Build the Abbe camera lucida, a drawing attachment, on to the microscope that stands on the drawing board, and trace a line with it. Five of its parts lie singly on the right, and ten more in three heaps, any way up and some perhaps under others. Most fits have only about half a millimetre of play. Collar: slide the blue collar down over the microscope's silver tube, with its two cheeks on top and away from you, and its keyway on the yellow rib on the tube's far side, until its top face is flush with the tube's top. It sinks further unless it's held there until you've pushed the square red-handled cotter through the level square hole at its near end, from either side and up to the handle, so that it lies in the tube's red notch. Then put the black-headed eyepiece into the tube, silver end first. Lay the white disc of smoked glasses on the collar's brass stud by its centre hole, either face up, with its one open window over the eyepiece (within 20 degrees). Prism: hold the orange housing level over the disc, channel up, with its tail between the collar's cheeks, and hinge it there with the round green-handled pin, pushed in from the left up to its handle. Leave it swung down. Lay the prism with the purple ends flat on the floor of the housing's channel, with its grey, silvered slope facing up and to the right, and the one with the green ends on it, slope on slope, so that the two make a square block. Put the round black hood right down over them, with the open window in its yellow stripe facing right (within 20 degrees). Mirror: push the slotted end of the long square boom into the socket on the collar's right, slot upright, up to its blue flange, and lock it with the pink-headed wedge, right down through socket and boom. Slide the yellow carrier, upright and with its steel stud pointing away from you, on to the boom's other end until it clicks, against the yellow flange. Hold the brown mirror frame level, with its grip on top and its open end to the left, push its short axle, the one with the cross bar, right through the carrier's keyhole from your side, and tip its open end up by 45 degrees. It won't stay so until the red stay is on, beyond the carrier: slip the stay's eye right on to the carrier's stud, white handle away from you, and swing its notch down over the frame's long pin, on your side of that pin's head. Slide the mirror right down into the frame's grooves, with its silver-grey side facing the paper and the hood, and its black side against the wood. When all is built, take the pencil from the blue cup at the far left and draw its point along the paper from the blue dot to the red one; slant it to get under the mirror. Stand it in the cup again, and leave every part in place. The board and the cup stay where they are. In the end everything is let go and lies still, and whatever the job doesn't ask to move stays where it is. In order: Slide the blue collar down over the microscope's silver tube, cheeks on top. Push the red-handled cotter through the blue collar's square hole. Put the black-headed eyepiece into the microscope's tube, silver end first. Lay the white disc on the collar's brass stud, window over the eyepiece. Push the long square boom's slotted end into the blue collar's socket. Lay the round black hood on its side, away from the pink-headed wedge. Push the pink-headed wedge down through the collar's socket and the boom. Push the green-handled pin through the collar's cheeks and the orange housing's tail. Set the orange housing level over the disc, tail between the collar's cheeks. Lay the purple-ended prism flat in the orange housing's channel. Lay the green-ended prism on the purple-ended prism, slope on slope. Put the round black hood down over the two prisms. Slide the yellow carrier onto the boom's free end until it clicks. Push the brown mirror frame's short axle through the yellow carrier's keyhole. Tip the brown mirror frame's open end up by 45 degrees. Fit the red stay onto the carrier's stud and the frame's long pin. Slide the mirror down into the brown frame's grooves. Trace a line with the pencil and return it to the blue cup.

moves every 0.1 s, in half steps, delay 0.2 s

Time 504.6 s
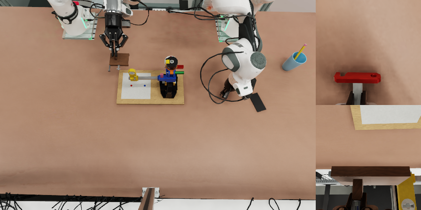C570 R452666374498552414600499497012e420588505 L596726349498600501455500411012e566589439

R569440497491498499490
R558444485493500500490e513488466
R545448472492500502490e516490461
R536452466493500503490
R528456468493500503490
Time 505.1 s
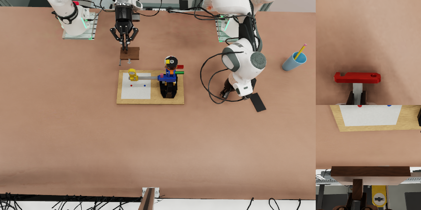C570 R464663378500551414600497498012e421586502 L596726349498600501455500411012e566589439

R521458468492500502490
R518458473491500503490
R514460478491500503490
R514462478491498503490
R513462477489498505490
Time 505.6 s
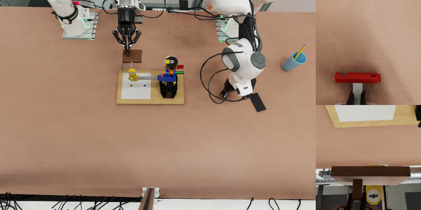C570 R467661373500552415600496497012e423585497 L596726349498600501455500411012e566589439

R513462480489498505490
R513464480491498503490
R515464481491496503490
R515464484491496503490
R516464487491496503490
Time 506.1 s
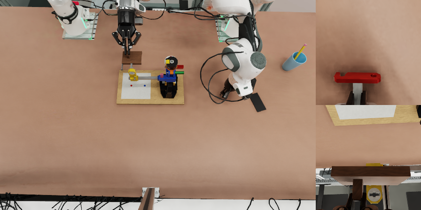C570 R467661371499552415600496496012e424585495 L596726349498600501455500411012e566589439

R517466489492496504490
R517466489492496504490
R517466489491496503490
R512470493493498503490
R505478496494500501490
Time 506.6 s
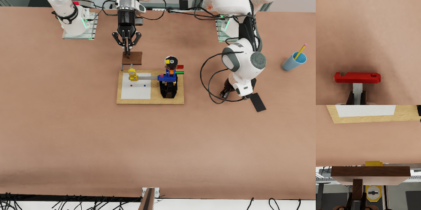C570 R468660370499551414600497497012e424585495 L596726349498600501455500411012e566589439

R498486499
R496492499
R496496499
hold
hold
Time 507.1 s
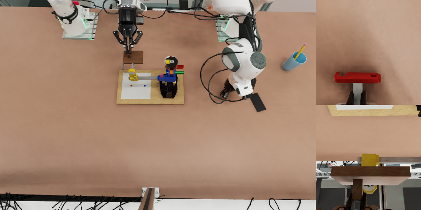C570 R469657369500549413600498499012e424585494 L596726349498600501455500411012e566589439

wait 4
R500502500 L500492500
R499502497 L500484500
R499502494 L500468500
R499502494 L499450502
R498502492502498501490 L495432504500508500490
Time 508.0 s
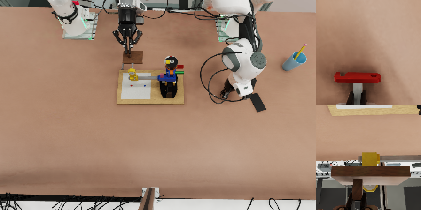C570 R469657369499549413600498498012e424585494 L596726349498600500455499411012e566589439

R499502490 L489422509500512500490
R499504487 L482426517499522502490
R500504486 L481434526499528502490
R500506486 L484448532499540502490
R503506485 L487456534498546503490
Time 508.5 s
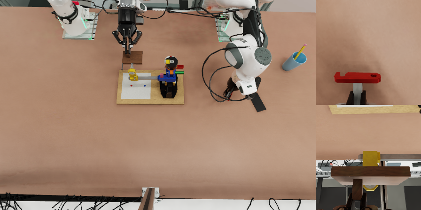C570 R468656368499548413600498498012e425585494 L596716345500600498449498414012e567586443

R505506484 L488462533496552502490
R507506486 L489464531494554501490
R508506484 L489466528493554500490
R509506482 L487466530493554500490
R511506483 L489466528493554500490
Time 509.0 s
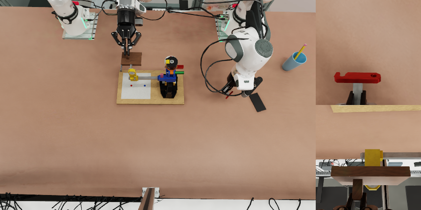C570 R467656366498548412600498497012e425585493 L593709346499600494426495433012e570580448

R511506483 L490466529494554501490
R512506486 L490468529494556501490
R512506489 L489470528494556501490
R513506492 L489472528494556501490e555452529
R513508492 L489472528494554498490e556454527
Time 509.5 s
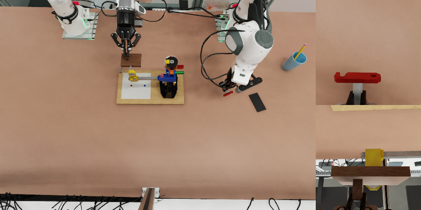C570 R467656365498548413600498497012e426585492 L591703347498599489408494461012e575575453

R512506493 L489474528494554498490
R508506496 L489474528494554498490
R505504496 L489476528494556498490
L489478528494556498490
L489480528494556498490
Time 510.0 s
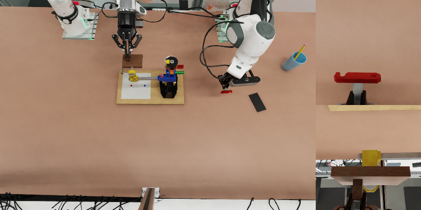C570 R469657363500549413600498499012e426585491 L589697347497599484400496494012e580570458

R501500506 L487480527494556498490
R500500507 L488482526494556498490
R498500506 L488484526495556497490
R498500506 L491486525495552497490
R498500506 L491490525495546497490
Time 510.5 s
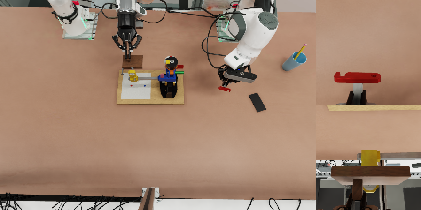C570 R469657363500549413600498499012e426585491 L587691348493598479404499528012e586566462

R498500506 L493496524497540498490
R498500506 L495498523497538498490
R498500506 L496498521498538496490
R498500506 L496498521496538495490
R498500503 L497504519498528496490
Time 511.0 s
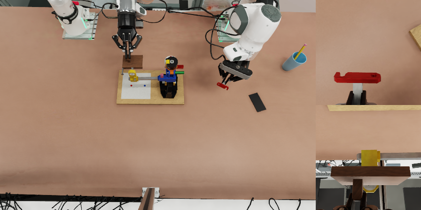C570 R469657363500550413600498499012e426585491 L585686349490597477415504552012e590564466

L500510519501518498490
L502516518503510499490
L505516518503508499490
L505516518503506499490
L503516517503506502490
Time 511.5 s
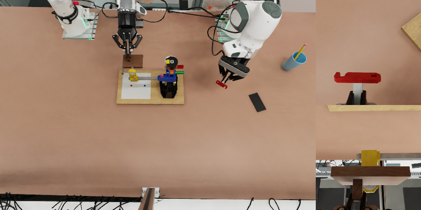C570 R469657363500549413600498499012e426585491 L584684349489596476421507562012e592563467

L502514516
L498510511
L497506505
hold
hold
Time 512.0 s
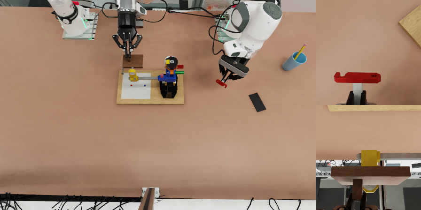C570 R469657363500549413600498499012e426585491 L584686352488597477423505564012e595561466

L502496497
L502494497
L502496497
L502496497
L502496497
L502496497
L501496498
L501496498
L498488499496514495490
L494480498492530495490
L490472501488542492490
L488470504488546492490
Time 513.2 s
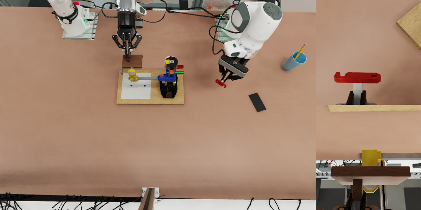C570 R469657363500550413600498499012e426585491 L584686352487596477426506567012e597561466

L488472507488548492490
L492476509488548492490
L495478511488548492490
L496480514488548492490
L496482514487548491490
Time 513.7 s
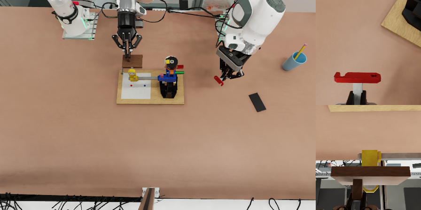C570 R469657364500550413600498499012e426585491 L581680351483595474450515585012e599560470

L495482516487548491490
L495482516487548491490
L495482516487548491490e523496523
L493482514487546491490e525494521
L493484514486546493490
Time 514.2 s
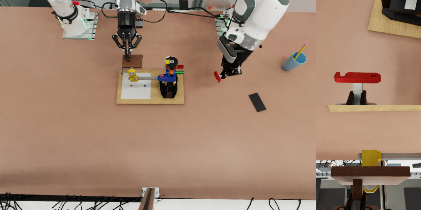C570 R469657364500550413600498499012e426585491 L578674351479594472482525595012e602559473

L494486513487546491490
L496486514487548491490
L494486513487548491490
L494486513486548493490
L491486513486546493490
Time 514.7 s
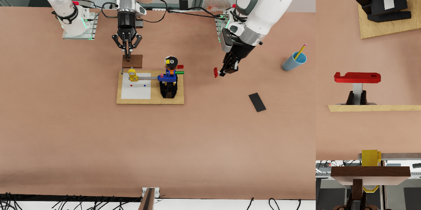C570 R469657364500550413600498499012e426585491 L575669351474592470514534593012e607558476

L488486514486546493490
L486486515486546493490
L486484515484546495490
L484484513486546496490
L482484512485546497490
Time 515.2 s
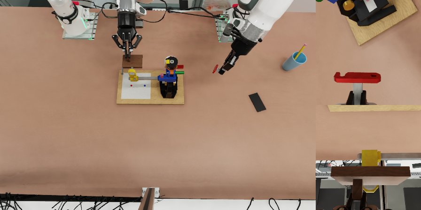C570 R469657363500550413600498499012e426585491 L573665351470590469545542579012e610558477

L478486512485546497490
L475488512487546498490
L472488510487546498490e537492491
L470488506487546498490e544490484
L471492505488542500490
